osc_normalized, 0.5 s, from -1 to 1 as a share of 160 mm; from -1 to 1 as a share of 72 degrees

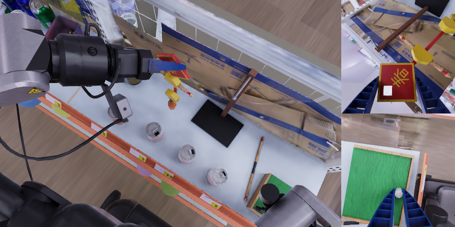R 292 -308 57, 5 -34 -94, -99 -15 0, 15. L 421 136 364, 63 -60 -49, 11 70 -71, 65. Camera 201 4 843, 25 15 -96, 52 -85 0

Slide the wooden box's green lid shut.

[-0.021, 0.001, 0.000, -0.001, -0.001, 0.001, 0.22, 0.000, 0.000, 0.000, 0.000, 0.000, 0.000, 0.53]
